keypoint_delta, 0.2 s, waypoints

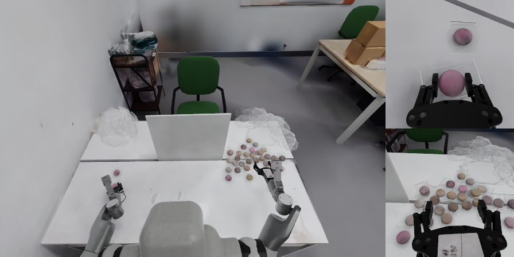R 375 897 514, -5 28 96, 100 -3 6, 70. L -500 1072 468, -42 56 71, 86 -1 51, 41. Camera 1124, -1 75 66, 100 2 0

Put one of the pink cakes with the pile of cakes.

R500500500 L544484501523496506524497523
